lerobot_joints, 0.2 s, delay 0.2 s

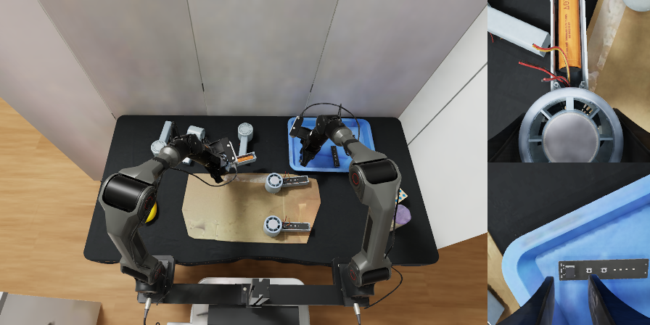R joints 12 123 -89 7 54 -57, 424 -187 55, 6 14 -99, 91 -41 0, 23. L joints -20 105 -63 -29 38 72, 350 113 105, 19 -38 -91, -94 -35 -5, 59. Camera -110 30 1013, 46 1 -89, 2 -100 0
{"right_j1.pos": 12.1, "right_j2.pos": 123.1, "right_j3.pos": -88.6, "right_j4.pos": 7.4, "right_j5.pos": 54.0, "right_j6.pos": -57.4, "right_grip.pos": 23, "left_j1.pos": -19.8, "left_j2.pos": 104.8, "left_j3.pos": -63.4, "left_j4.pos": -29.2, "left_j5.pos": 37.7, "left_j6.pos": 72.2, "left_grip.pos": 59}

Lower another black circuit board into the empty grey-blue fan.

{"right_j1.pos": 12.1, "right_j2.pos": 123.1, "right_j3.pos": -88.6, "right_j4.pos": 7.4, "right_j5.pos": 54.0, "right_j6.pos": -57.4, "right_grip.pos": 24, "left_j1.pos": -16.2, "left_j2.pos": 110.5, "left_j3.pos": -62.1, "left_j4.pos": -41.7, "left_j5.pos": 43.9, "left_j6.pos": 103.7, "left_grip.pos": 18}
